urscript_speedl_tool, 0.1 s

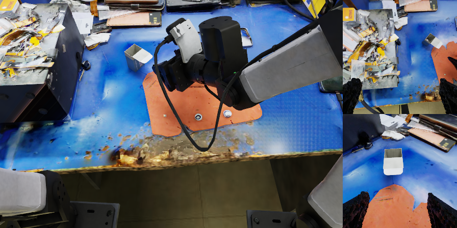R -24 459 434, -65 45 62, 71 5 70, 71. L -256 227 373, 4 87 49, 100 -1 -5, 94. Camera 545, -3 85 53, 100 3 0

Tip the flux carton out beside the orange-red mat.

speedl(in_tool([-0.034, 0.004, 0.039, 0.00, 0.00, 0.00]), a=5) # right
rq_move(61) # right
speedl(in_tool([0.000, 0.000, 0.000, 0.00, 0.00, 0.00]), a=5) # left
rq_move(0) # left
